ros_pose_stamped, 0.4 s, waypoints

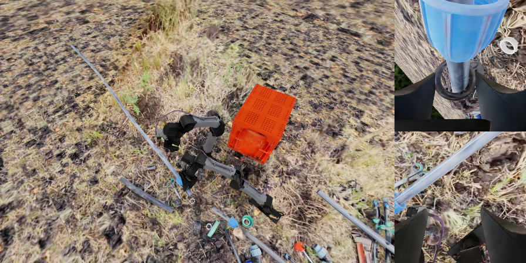R 230 -390 304, 44 -38 -81, -64 -77 1, 68. L 313 -167 142, 71 1 -70, -70 13 -71, 48. Camera 557 176 1324, -42 -42 -81, -71 70 0
right_pose: {position: {x: 0.2303, y: -0.3896, z: 0.3044}, orientation: {x: 0.897, y: -0.320, z: 0.284, w: 0.110}}
right_gripper: {position: 0.0680}
left_pose: {position: {x: 0.3131, y: -0.1666, z: 0.1423}, orientation: {x: -0.610, y: 0.691, z: -0.252, w: 0.295}}
left_gripper: {position: 0.0485}

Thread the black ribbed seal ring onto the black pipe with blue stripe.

right_pose: {position: {x: 0.2300, y: -0.3895, z: 0.3042}, orientation: {x: 0.897, y: -0.323, z: 0.281, w: 0.107}}
right_gripper: {position: 0.0684}
left_pose: {position: {x: 0.3128, y: -0.1664, z: 0.1402}, orientation: {x: -0.609, y: 0.692, z: -0.250, w: 0.295}}
left_gripper: {position: 0.0051}
